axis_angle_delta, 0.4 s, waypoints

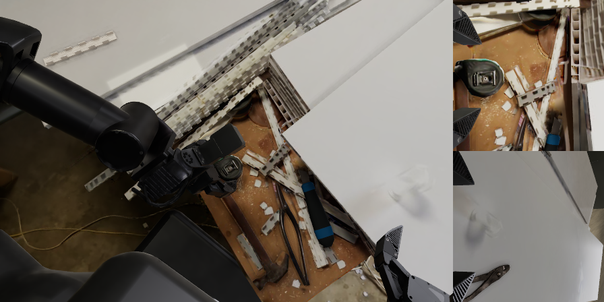R 379 -239 313, 81 9 -57, 14 -99 4, 103. L 289 132 97, 40 -15 -90, -36 -93 0, 83. Camera 169 23 943, 18 15 -97, 63 -78 0

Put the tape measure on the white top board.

left position: 1.9 -1.2 -6.0; rotation: 0.03 -0.18 0.98 2.0; gripper: 8.4
